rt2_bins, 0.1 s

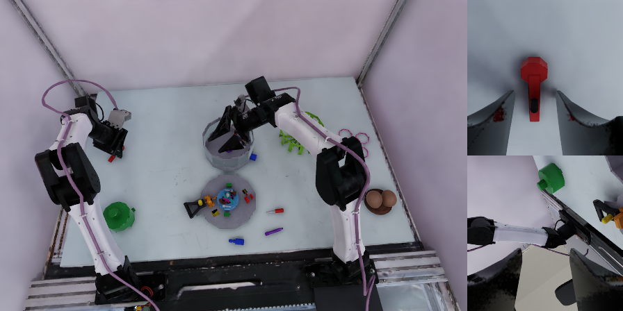R 368 32 195, -6 86 -50, -29 -50 -82, 46. L 471 415 18, 25 -16 -95, -52 -85 1, 41. Camera -91 5 923, 49 -2 -87, -7 -100 -1

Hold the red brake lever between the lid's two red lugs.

0 128 128 128 128 128 128 111 128 128 128 128 128 128 127
